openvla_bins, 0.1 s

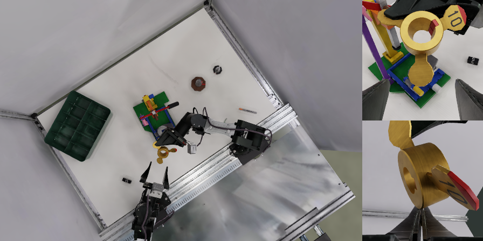R -97 102 1125, -63 75 -20, 35 5 -93, 2. L -96 201 1134, 30 -95 13, 95 31 9, 67. Camera 1425, 0 -8 -100

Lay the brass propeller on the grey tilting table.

127 130 127 130 125 128 0 128 128 128 128 128 128 202
